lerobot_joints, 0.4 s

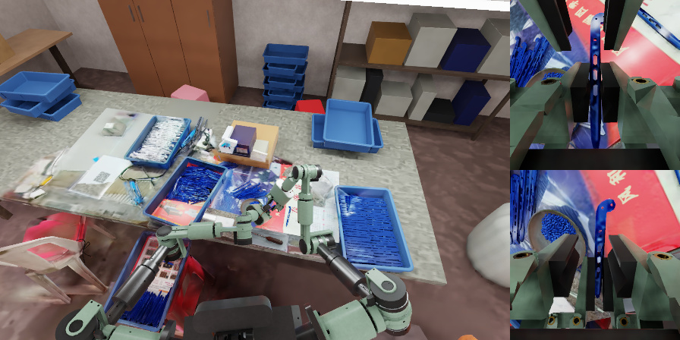R joints 156 -99 -66 -79 -2 127 62, 564 -163 105, 19 26 -95, -77 -55 -31, 25. L joints 11 102 -18 -73 -37 78 -37, 543 -135 87, 54 -33 -78, -78 -55 -30, 8. Camera -127 -47 1181, 65 -4 -76, -9 -100 -3
{"right_j1.pos": 155.6, "right_j2.pos": -99.1, "right_j3.pos": -66.3, "right_j4.pos": -79.2, "right_j5.pos": -1.9, "right_j6.pos": 126.6, "right_j7.pos": 61.7, "right_grip.pos": 33, "left_j1.pos": 11.0, "left_j2.pos": 101.9, "left_j3.pos": -17.9, "left_j4.pos": -73.3, "left_j5.pos": -37.1, "left_j6.pos": 77.6, "left_j7.pos": -37.3, "left_grip.pos": 11}

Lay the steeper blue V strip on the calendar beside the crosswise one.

{"right_j1.pos": 155.5, "right_j2.pos": -98.9, "right_j3.pos": -66.6, "right_j4.pos": -79.1, "right_j5.pos": -1.5, "right_j6.pos": 126.6, "right_j7.pos": 62.0, "right_grip.pos": 35, "left_j1.pos": 10.8, "left_j2.pos": 101.3, "left_j3.pos": -17.6, "left_j4.pos": -73.5, "left_j5.pos": -37.3, "left_j6.pos": 77.4, "left_j7.pos": -37.6, "left_grip.pos": 0}
